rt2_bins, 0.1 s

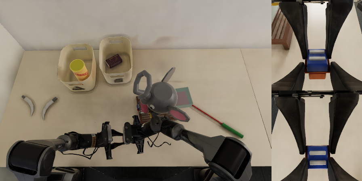R 164 50 93, -8 57 -82, 99 13 -1, 25. L 159 82 87, 14 -84 -53, -99 -15 -1, 33. Camera 21 8 915, 42 1 -91, 0 -100 -1

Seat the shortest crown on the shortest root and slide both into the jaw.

0 128 127 128 128 128 128 155 128 128 128 128 128 128 186
